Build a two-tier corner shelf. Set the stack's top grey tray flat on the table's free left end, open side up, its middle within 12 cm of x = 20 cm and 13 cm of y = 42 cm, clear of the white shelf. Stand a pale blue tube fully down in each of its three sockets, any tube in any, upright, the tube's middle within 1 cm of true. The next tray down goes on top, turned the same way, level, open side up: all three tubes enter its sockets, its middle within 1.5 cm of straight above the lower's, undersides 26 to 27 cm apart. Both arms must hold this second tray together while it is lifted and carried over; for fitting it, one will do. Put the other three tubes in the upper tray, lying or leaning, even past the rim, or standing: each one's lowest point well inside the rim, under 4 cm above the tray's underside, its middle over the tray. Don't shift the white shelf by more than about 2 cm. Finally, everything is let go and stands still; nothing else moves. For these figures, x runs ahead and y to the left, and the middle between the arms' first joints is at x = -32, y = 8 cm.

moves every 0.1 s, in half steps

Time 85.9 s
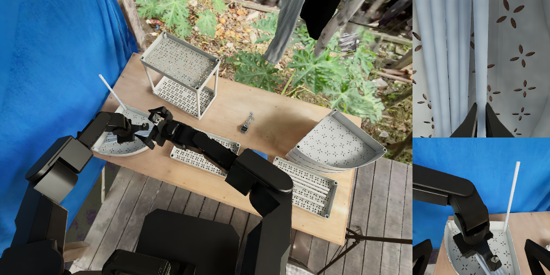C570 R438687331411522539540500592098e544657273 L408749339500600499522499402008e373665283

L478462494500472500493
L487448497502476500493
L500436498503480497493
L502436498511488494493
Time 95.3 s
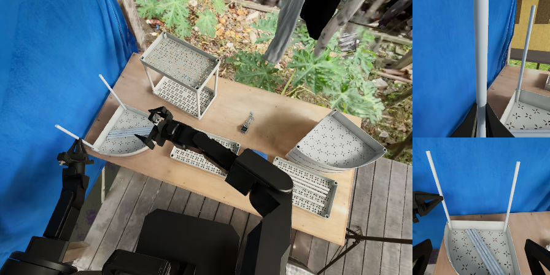C570 R438687331411522539540500592098e544657273 L370711326490499599599500510008e360688206

L500512500492500500493
L500510500
hold
hold
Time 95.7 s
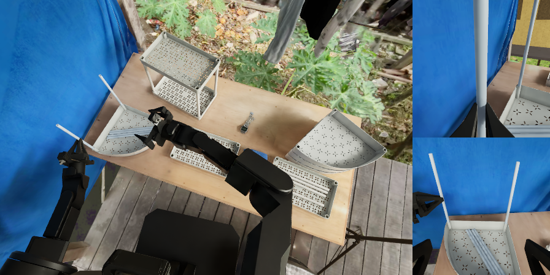C570 R438687331411522539540500592098e544657273 L370712326489502599599500511008e360688206

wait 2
L502510500
L502514498
L500516498
L498520498500500500493
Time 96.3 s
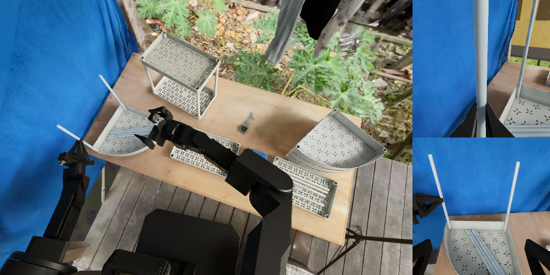C570 R438687331411522539540500592098e544657273 L370713325490501599599500510008e360688206

L500522498
L500526498
L500518500
L500512502
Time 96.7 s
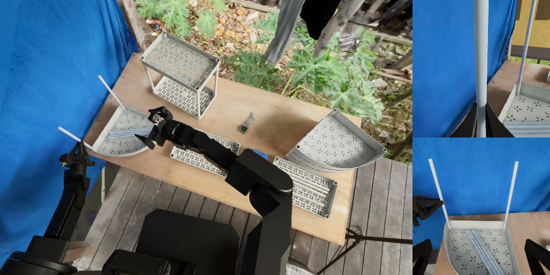C570 R438687331411522539540500592098e544657273 L369715325490501599599500510008e361688206

L502506502
L502506502
L502506502
L502506502
L502506502
L502506502
L502504502
hold
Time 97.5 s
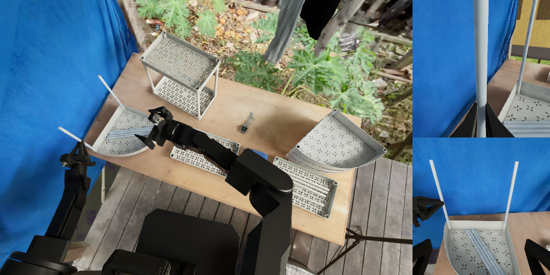C570 R438687331411522539540500592098e544657273 L369716325490501599599500510008e361688206

hold
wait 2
R529500504 L502500500502500500540
R559500510500496500500 L502500500502500500540
R586504520500496500500 L502502500500500500540
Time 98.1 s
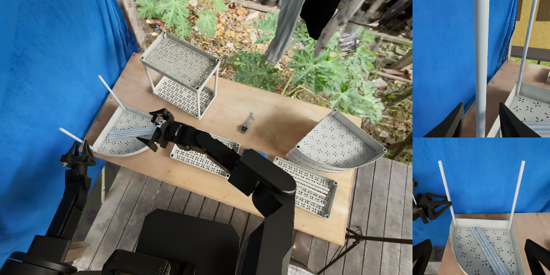C570 R441687329408521534535501594098e547657272 L370716325489500599599499511044e361689206

R572506529 L500500500500500502528
R568500532501504496500 L499500494500500502515
R568494520 L499500488500500500505
R587496526502500498500 L500500482
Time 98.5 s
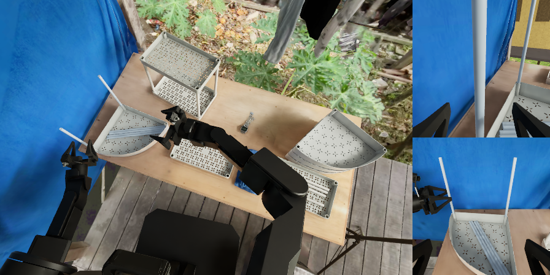C570 R450687331408521532532501595098e553654271 L370716325490500599599500510064e362689206

R574504529 L499498484
R570504530501504496500e526492488 L499498467
R570498520500496500500e524490489 L503490456
R586498530500500500500 L503490446
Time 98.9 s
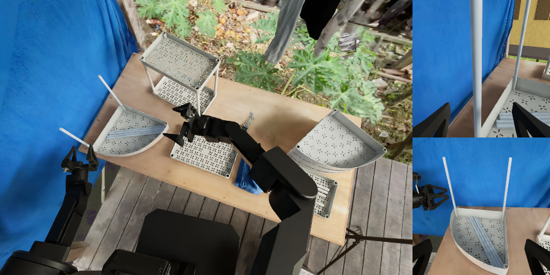C570 R463687333406520527528502596098e558651269 L371717319491501600600499509064e361688201

R577510533501506496500 L497490466
R574502531501506496500 L498486472501500504500
R571498517500498498500 L501484469499500504500
R589500526501500496500 L503488458497502505500
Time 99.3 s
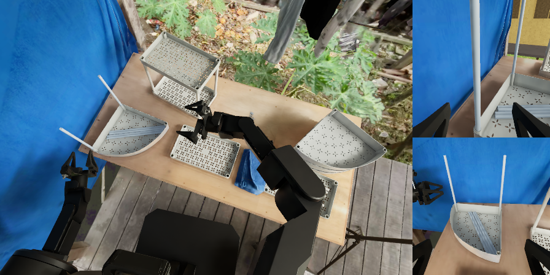C570 R472687335405519524525502597098e561649268 L372716314491502600600500509064e361686197

R576506531503506493500 L502490471
R571508526501504496500 L505490485495506507500
R571504515500496498500 L513488493490510510500
R588504528501500494500 L518488490488512513500
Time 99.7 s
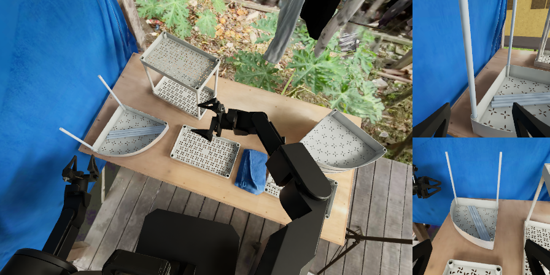C570 R487688337404520521522501598098e563645269 L375717310495509599600505505064e360684194

R566500529501504496500 L511484494494510511500
R534500517499506496500 L519486502488516513493
R513504503 L528492508480522521493
R508502500 L534484513481526525492
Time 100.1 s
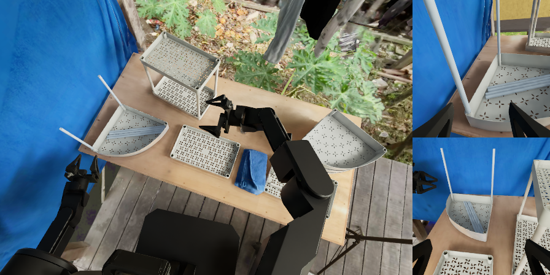C570 R492688340405522523523501597098e563642270 L379718311503521598599515494056e354680196

R509500502 L538486514480526523500
R508500500 L540486516480528521494
R508500500 L540482522482528520500
R508500500 L538478525482526522494
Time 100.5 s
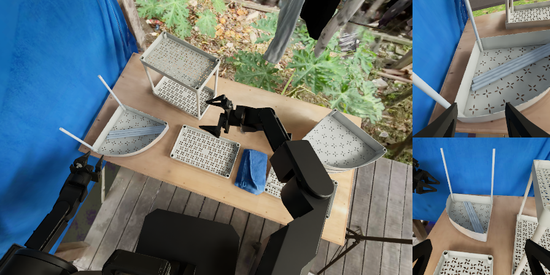C570 R492688340405522523523501597098e563642270 L385720312514538591594524476049e347675203

R509500502 L540482522482526522500
R508500500 L541482520482528520494
R508500500 L537484521480526523500
R508500500 L534482523482526522495
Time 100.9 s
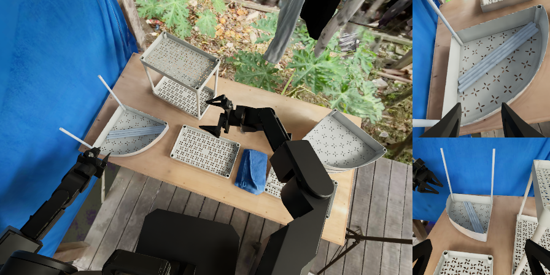C570 R492688340405522523523501597098e563642270 L394720316523559578582531452041e342670217

R508500500 L536484523482526520500
R508500500 L530490524480526521494
R508500500 L526494527480526521500
R509500502 L517500529480522523495
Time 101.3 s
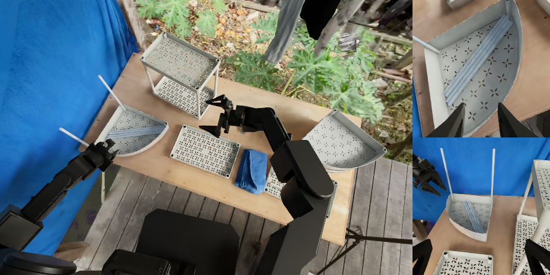C570 R492688340405522523523501597098e563642270 L403719320528574562567531432033e341667232

R509500502 L507508531478520523500
R508500500 L505510532478520521500
R508498500 L498510537480518523500
R508498500 L494514538480518523500
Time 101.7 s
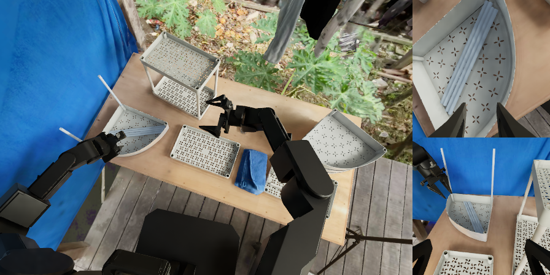C570 R492688340405522523523501597098e563642270 L407722325525587544549528417031e345666247

R509500502 L498518539480518519500
R509500502 L501524541478516519500
R509500502 L505530540476516520500
R508500500 L503530542475516518500
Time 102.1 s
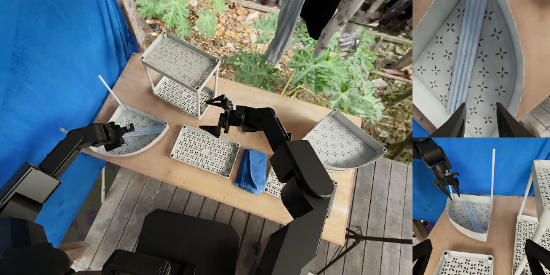C570 R492688340405522523523501597098e563642270 L409726332517595525531519407031e352664262

R508500500 L499530543477516517500
R508500500 L494534540480514519495
R508500500 L495538534480512519495
R508500500 L495550524481510516500
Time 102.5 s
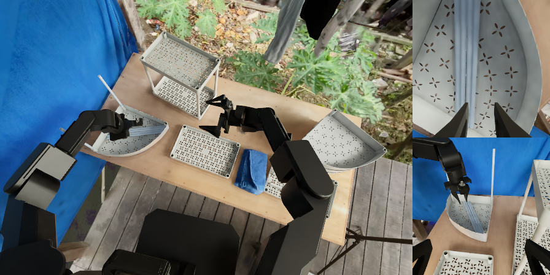C570 R492688340405522523523501597098e563642270 L410732339507599510516508402026e363663276

R509500502 L494552518485508514500
R509500502 L491540506488504509500
R509500502 L488532503493500506500
R508500500 L488530503
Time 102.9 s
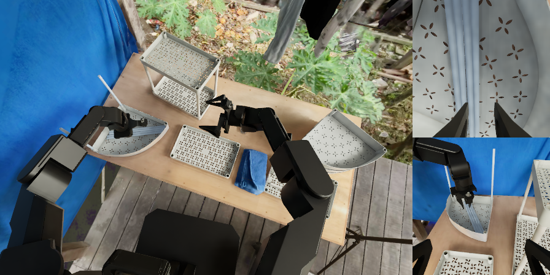C570 R492688340405522523523501597098e563642270 L410740341503600503512503401026e371663283

R508500500 L493530497495500503500
R508500500 L497524497
R508500500 L498518502498500502500
R509500502 L494516499
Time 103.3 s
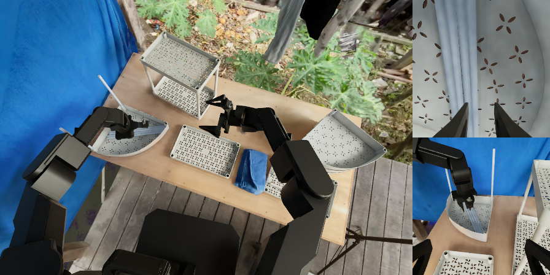C570 R492688340405522523523501597098e563642270 L410744341501600501511501401026e373663284

R509500502 L496516499498500502500
R508500500 L496516499497502503500
R508500500 L498514500
R508500500 L498508500
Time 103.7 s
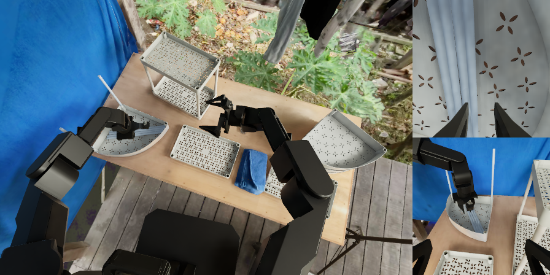C570 R492688340405522523523501597098e563642270 L410746341501600500510500401026e375663285

R509500502 L496504499
R509500502 L496502499
R506500501 L496502499
R507500503 L496502499
R508498500 L496502499
R506500501 L496502499
R506498501 L496502499
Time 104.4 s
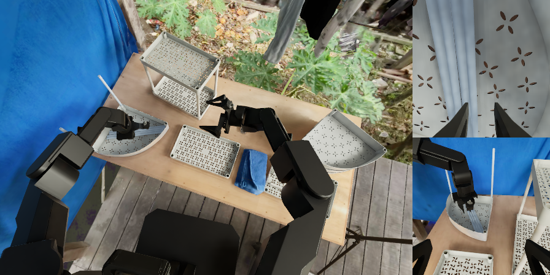C570 R492688340405522523524501597098e563642269 L409747341501600500510500401026e375663286

R507498503 L496502499
R507498503 L496502499
R507498503 L496502499
R504498501
R504498501e503506495
R504498501
R505494503
R504502501
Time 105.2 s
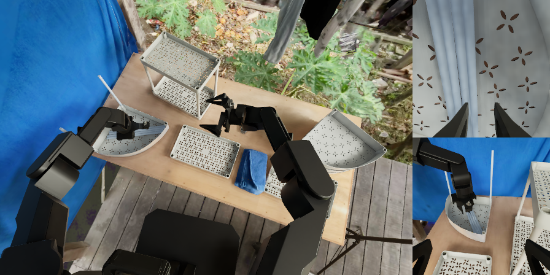C570 R492687341405522523524500597098e563642269 L409747341500600500510500401026e375663286

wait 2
R504502501
R504502501
hold
L500510500
L500516500
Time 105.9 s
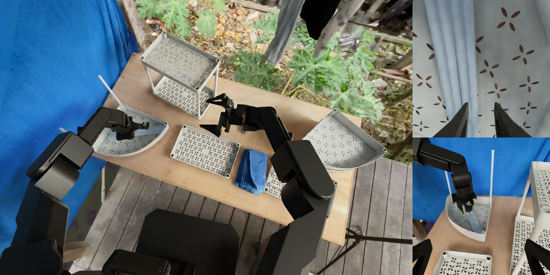C570 R492687341405522523524500597098e563642269 L408748341500600500510500401026e376663286

L502518498
L510512498
L514512499
L513514501
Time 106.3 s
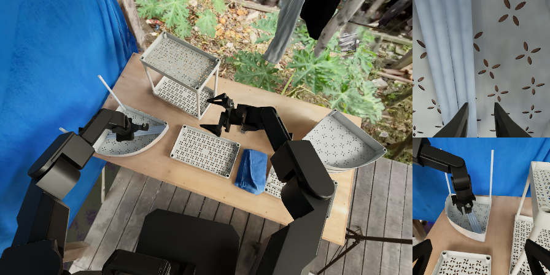C570 R493687341405522523524500597098e563642269 L408750341500600500510500401026e377663286

L510514500500498500500
L512514499
L514512497
L512510497
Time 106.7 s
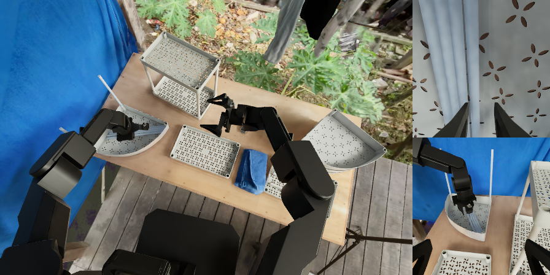C570 R493687341405522523524500597098e564642269 L408751342500600501511501401026e377663286

L513510495
L511510496
L511510494
L513510493
